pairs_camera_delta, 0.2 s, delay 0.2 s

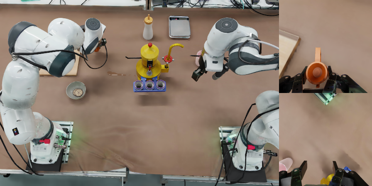R 299 -87 1047, 1 43 90, -74 61 -28, 62. L -281 -291 1366, -17 11 98, 93 -30 20, 47. Camera 1158, -1 -44 -90

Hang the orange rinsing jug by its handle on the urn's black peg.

R: position x=+0 y=+0 z=+0 rotation rx=+0.0 ry=+0.1 rz=+0.0 grip=+1 | L: position x=-2 y=+39 z=-63 rotation rx=-12.5 ry=+7.9 rz=+0.4 grip=-40
